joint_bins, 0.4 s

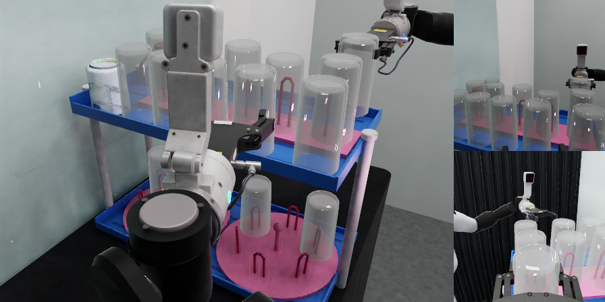R joints 19 85 -15 -119 88 7 56, 318 -117 445, 10 100 0, 100 -10 0, 55. L joints 2 62 -20 -111 -69 27 -56, 397 181 421, 34 -94 0, -94 -34 0, 71. Camera 165 589 631, 44 -75 -49, -86 -50 0

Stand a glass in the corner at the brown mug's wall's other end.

136 135 106 126 128 112 128 154 128 128 128 128 128 128 128 255
